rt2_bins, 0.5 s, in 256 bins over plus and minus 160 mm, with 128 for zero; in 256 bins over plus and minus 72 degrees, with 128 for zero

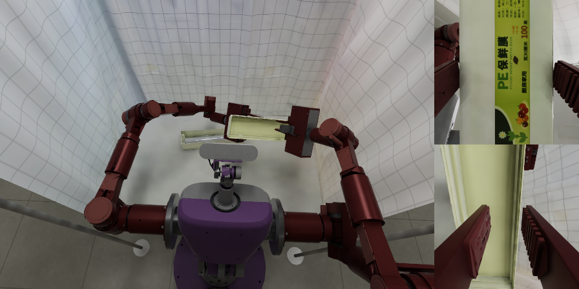R 358 -195 438, 59 42 -69, 78 -7 62, 25. L 384 -122 373, -49 -71 50, 77 -9 64, 77. Camera -141 20 1235, 46 2 -89, 5 -100 1

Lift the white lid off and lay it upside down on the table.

0 137 131 124 128 128 128 187 128 128 128 128 128 128 157
